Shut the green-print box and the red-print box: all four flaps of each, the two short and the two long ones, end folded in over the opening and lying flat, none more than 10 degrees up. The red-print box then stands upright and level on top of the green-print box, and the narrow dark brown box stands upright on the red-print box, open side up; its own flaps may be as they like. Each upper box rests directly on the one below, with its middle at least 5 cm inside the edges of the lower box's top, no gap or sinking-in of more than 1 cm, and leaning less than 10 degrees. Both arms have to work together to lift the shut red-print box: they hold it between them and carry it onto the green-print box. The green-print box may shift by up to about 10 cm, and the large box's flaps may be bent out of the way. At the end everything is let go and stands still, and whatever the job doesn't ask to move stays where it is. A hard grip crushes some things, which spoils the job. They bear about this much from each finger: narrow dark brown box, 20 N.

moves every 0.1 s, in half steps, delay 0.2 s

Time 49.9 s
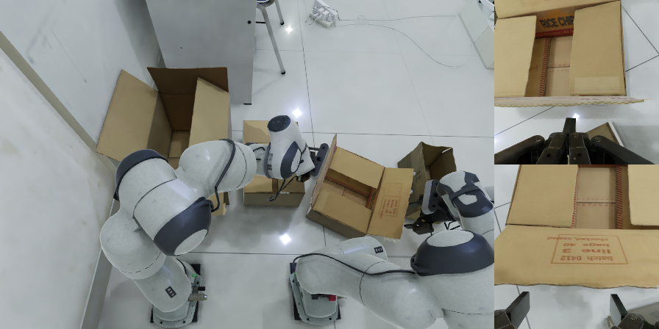C562 R658752330467593516543500590088e600626256 L571739365545589495458517411001e465624297

R446442530496506496500 L598498473
R429448535 L600518475
R419458536 L596538481
R409472539 L593562489
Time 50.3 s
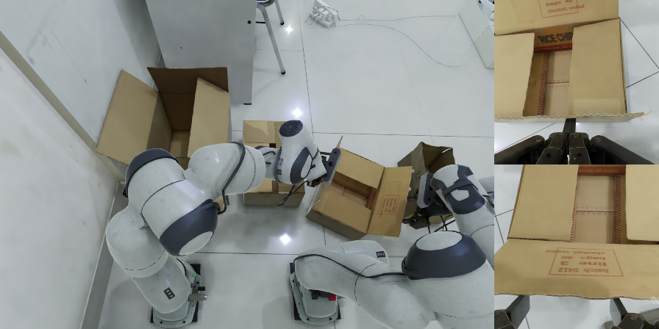C562 R653746334469594514542500591088e596625255 L581737359547588494457517411001e469625298

R403482539 L591576493
R403490537502502500500 L587582496
R403510535 L566590507
R405526533502504500500 L543594517
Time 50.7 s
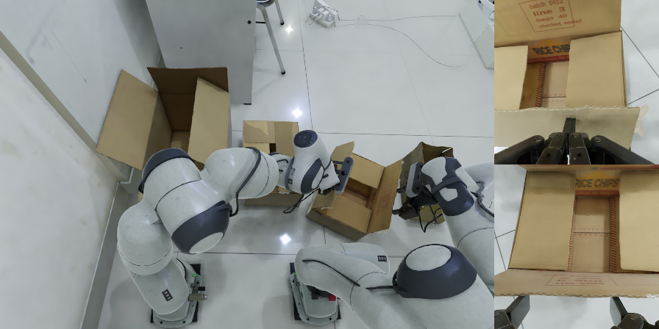C562 R642740340468594515543500590088e592626250 L591743354546588494457517411001e475628300

R411538533 L526594524
R417558534502504500500 L518578525
R421570534 L520562522
R425574535502504504500 L521546520
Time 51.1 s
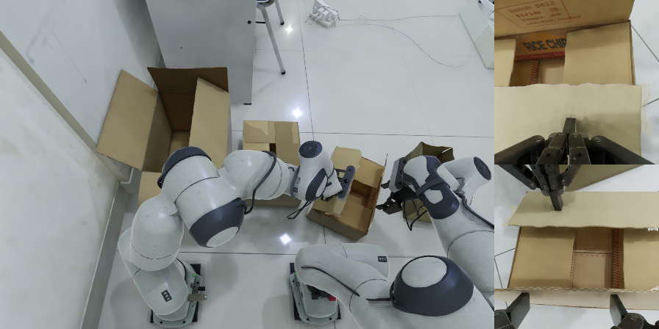C562 R630742345467593515542500591088e591627247 L595755353545589495458517411001e482633304

R450588522500506504500 L523536518502502494500
R479602508498506502500 L523532516502502494500
R502600498494506500500 L523528514502502494500
R511588493494504498500 L514496527
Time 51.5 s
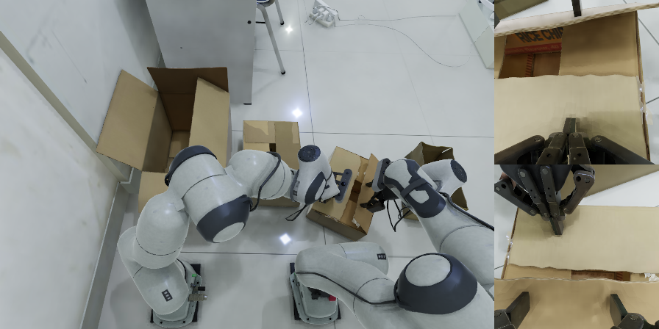C562 R620750350465592518542498591088e594627249 L595761354544589496457517411001e485636306

R511572493492502495500 L505470538
R508558495494500494500 L499452546
R506548496494500494500 L484450559498502500500
R506544496496500494500 L469452570496504506500
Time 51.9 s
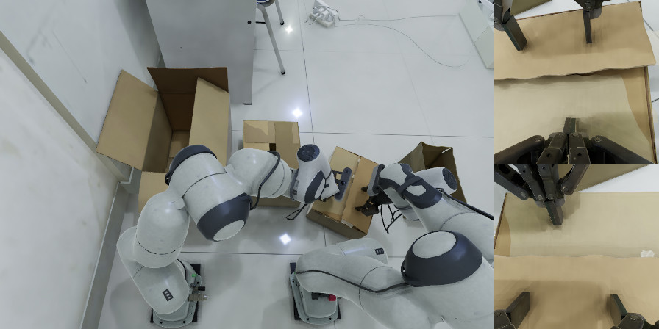C562 R620760349464591518544499590088e598625257 L595760356546589497458518411001e484636307

R506538496496500494500 L465466568495504508500
R519506493496500494500 L465484570493504516500
R531478488496500494500 L469502564490504523500
R541454487497500492500 L473512562488502529500
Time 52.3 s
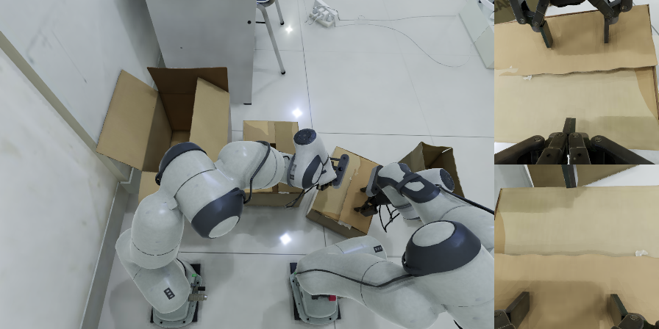C562 R620762350464591518544500590088e599624260 L591752365544589495458515411001e481634308

R561444485494500494500 L479520565487500533500
R577444486497500492500 L485530569485500535500
R577454488496500494500 L493538566487498533500
R583480490493498487500 L502558558492498527500
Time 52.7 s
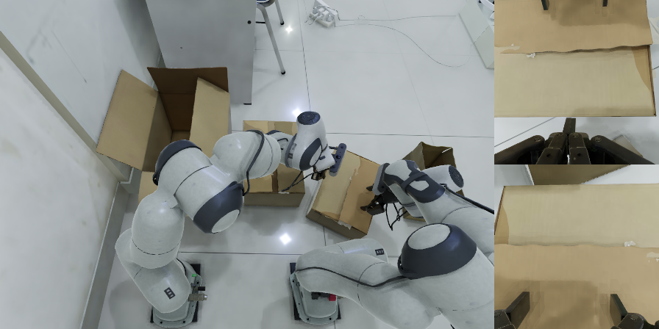C562 R626757349465592518544500590088e596624259 L584750371532594487455503411001e480635310

R587502488487496481500 L506576551494498522500
R593522487484496475500 L507588543497500520500
R579556488482496477500 L512602533499500516500
R567580491482496477500 L514606527501500512500
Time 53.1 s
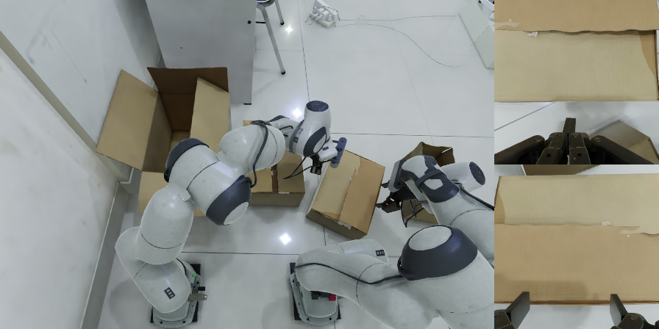C562 R637751350469593519546497589088e596624259 L582754376521596481456492411001e485641315

R553590494482496479500 L516602521503500508500
R538584495483496481500 L514576521504500504500
R533570494485498483500e494492614 L514550525506498502500
R531552494489498483500e505500571 L512528527506498502500
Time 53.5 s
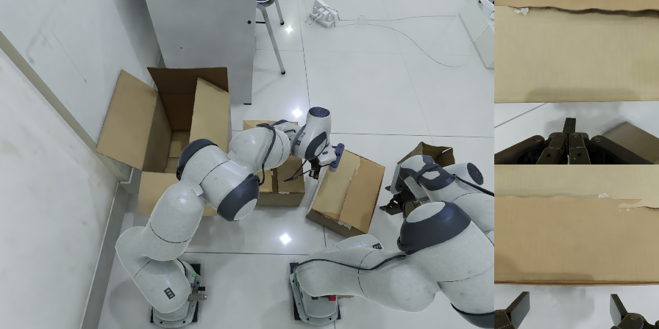C562 R644759349473595516545498589088e598623270 L582766376517596478456487411001e489647319

R524538498493500485500 L512518525508500503500
R520528501499500490500 L510518525506500502500
R518526499499502492500 L508520523506500502500
R514526501499502492500 L507522519
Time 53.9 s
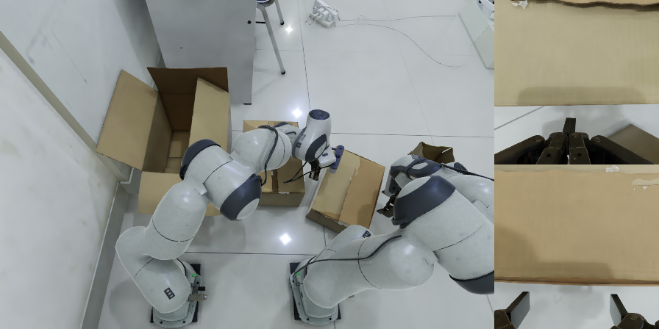C562 R645767349476597510543501590088e599622281 L583768377516596478456488411001e491649320

R510526507501502492500 L507520515
R507526511502502494500 L505514508
R507522511502502494500 L504504502
R509516511502502494500 L502496500
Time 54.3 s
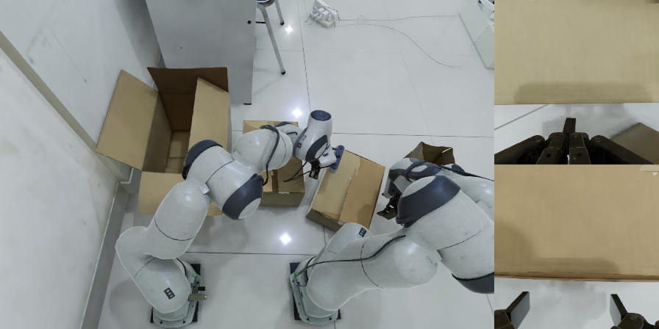C562 R646770347477597509543502590088e602623281 L583771379515597481456489411001e491651321

R509512511501502492500 L500492498
R511508509501502492500 L498492498
R513506509501502492500 L496494498
R513506509501502490500 L494496498
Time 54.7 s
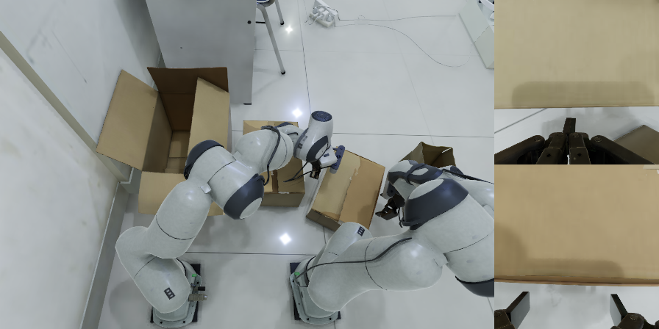C562 R645772348476597510543502590088e604624280 L585772380515597481456490411001e492652322

R510504507501500492500 L494496496
R504504504 L494496496
L494496496
L494496496
